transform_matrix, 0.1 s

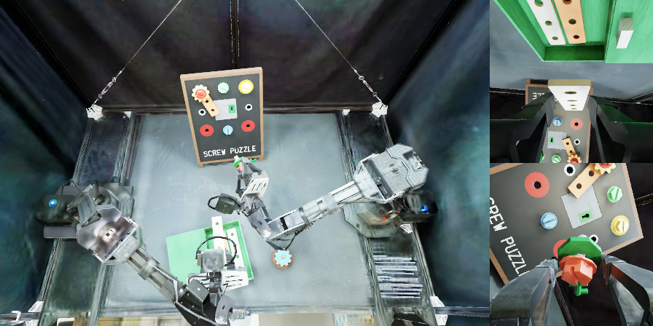R 72 -18 228, 93 34 -13, 24 -29 93, 39. L -166 48 132, 77 2 -63, -8 99 -7, 30. Camera -286 -20 962, 44 -1 -90, -1 -100 0
right matrix: -0.277 0.239 0.931 0.072 0.892 -0.295 0.341 -0.018 0.356 0.925 -0.131 0.228; gripper: 0.039
left matrix: -0.628 -0.083 0.774 -0.166 -0.105 0.994 0.021 0.048 -0.771 -0.068 -0.633 0.132; gripper: 0.030

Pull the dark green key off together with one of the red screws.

right matrix: -0.348 0.201 0.916 0.059 0.907 -0.176 0.383 -0.027 0.238 0.964 -0.121 0.215; gripper: 0.000
left matrix: -0.685 -0.111 0.720 -0.175 -0.105 0.993 0.053 0.025 -0.721 -0.039 -0.692 0.102; gripper: 0.000
